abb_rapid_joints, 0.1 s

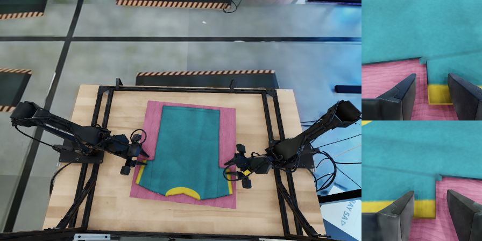R joints 30 62 25 -7 20 18, -95 -175 113, -4 75 -65, 100 6 0, 31. L joints -13 53 22 -9 -1 -1, -64 181 113, -16 -73 -66, -98 21 0, 31. Camera -304 27 1034, 43 0 -90, 2 -100 0
T_ROB_R: MoveAbsJ [30.2,61.8,24.8,-7.2,20.1,18.4], vmax, fine, tool0;
T_ROB_R: g_MoveTo 31.2;
T_ROB_L: MoveAbsJ [-12.9,53.3,21.7,-9.4,-1.2,-0.9], vmax, fine, tool0;
T_ROB_L: g_MoveTo 30.6;

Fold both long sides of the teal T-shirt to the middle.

T_ROB_R: MoveAbsJ [29.9,61.9,24.5,-6.6,19.6,18.0], vmax, fine, tool0;
T_ROB_R: g_MoveTo 0.0;
T_ROB_L: MoveAbsJ [-13.2,53.6,21.4,-8.9,-1.5,-0.8], vmax, fine, tool0;
T_ROB_L: g_MoveTo 0.0;
